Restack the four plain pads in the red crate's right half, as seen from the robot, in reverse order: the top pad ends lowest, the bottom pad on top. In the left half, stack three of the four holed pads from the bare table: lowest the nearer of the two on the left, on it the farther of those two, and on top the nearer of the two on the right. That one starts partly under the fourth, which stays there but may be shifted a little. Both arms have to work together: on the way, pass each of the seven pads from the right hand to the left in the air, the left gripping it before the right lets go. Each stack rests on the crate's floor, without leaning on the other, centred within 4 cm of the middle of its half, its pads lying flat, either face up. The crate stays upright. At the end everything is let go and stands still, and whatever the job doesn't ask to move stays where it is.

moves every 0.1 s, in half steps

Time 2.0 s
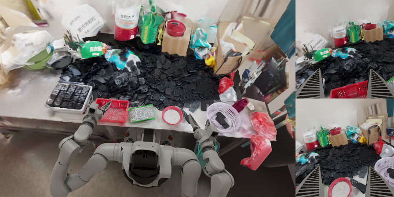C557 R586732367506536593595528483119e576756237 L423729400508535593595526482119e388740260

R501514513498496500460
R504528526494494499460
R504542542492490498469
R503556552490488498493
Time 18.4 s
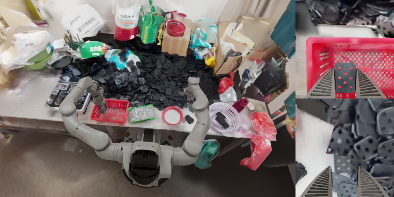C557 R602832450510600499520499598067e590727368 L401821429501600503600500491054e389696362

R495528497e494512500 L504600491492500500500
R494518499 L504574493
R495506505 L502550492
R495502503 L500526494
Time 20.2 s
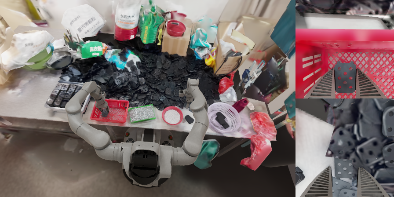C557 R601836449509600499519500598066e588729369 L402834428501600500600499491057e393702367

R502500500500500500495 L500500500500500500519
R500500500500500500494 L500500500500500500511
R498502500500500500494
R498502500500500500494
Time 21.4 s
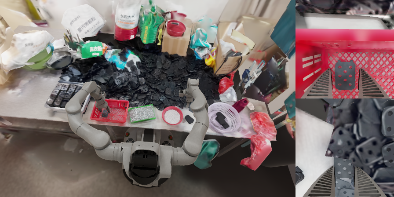C557 R601836450509600499519499598050e589728369 L402834428501600500600499491070e393702367

hold
hold
R498482500 L500486500
R496464499 L500470500502500500500
R480430489501510513500 L501434502506500500500
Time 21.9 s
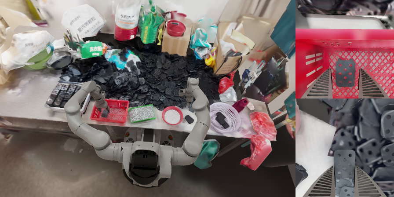C557 R599832448507600498520500598050e592724367 L402831428500600501600500491070e392700365

R463410474500518523500 L501404504511500499500
R447398458499528535500 L512388509511500497500
R431398445497534543500 L525382515512498495500
R425404438493538544500 L569414522512496486500
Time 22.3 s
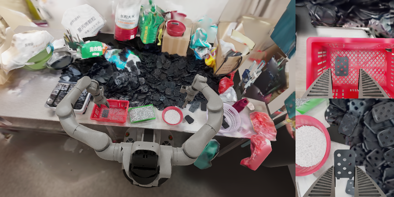C557 R587816439485599497535509593050e605713361 L405813428502600506600498492070e386693357

R419408436491540545500 L605448525512496478500
R416422433486538546500 L621468520508498469500
R418432434482536547500 L622472516505498464500
R419448438476534547500 L625476505501502457500
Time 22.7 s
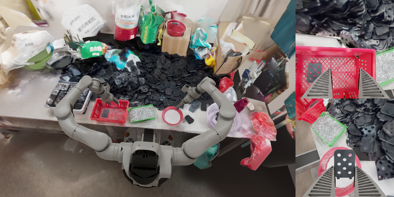C557 R565798424447584495552538577050e616711349 L433803432527595512596474493070e385692355

R420462441474532547500 L625478495498504450500
R420474441470528546500 L608482482494506449500
R423480445468528545500 L600486474492508449500
R424484452463526546500 L598488465493508447500
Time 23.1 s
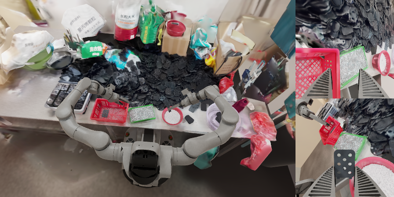C557 R546790413420559492546570554050e619717343 L457797429562578507578439489070e385697356

R424488456464524545500 L602490458491506446500
R423490464462524544500 L603490458491504446500
R422492466460522544500 L605488459491504446500
R422496472461522542500 L603484458489506446500e515570520
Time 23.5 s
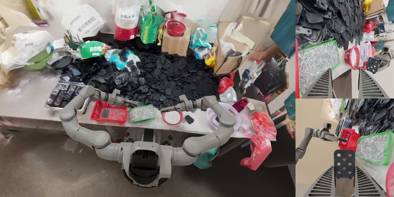C557 R529785406404527496525594525050e619726339 L480792421588547501547412490071e386707358

R422500474463520540500 L599482459489508448500e526578527
R434504475469514531500 L593490451484512449500
R445506480475512525500e490554481 L587482456484514449500
R462504488483508518500e492546483 L589476467488512458500
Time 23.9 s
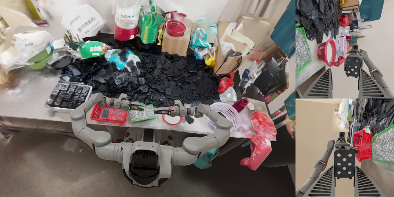C557 R517782404400506504506600507050e618734337 L496786414599515491514401496071e393720365

R478516482484504513500 L590482469492512467500
R489506495495502505500 L578492478496508483500
R496500501 L567502486499502496500
L547498493e507520498
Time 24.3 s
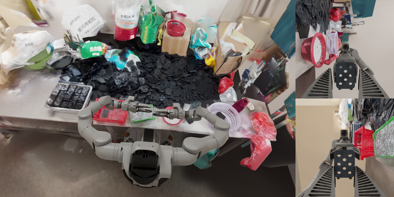C557 R514784401400501505501600500050e617738335 L513784409599500487500400499071e401728369

L533496494e505518497
R501500504 L516502494
R501500504 L507500496
L502496500
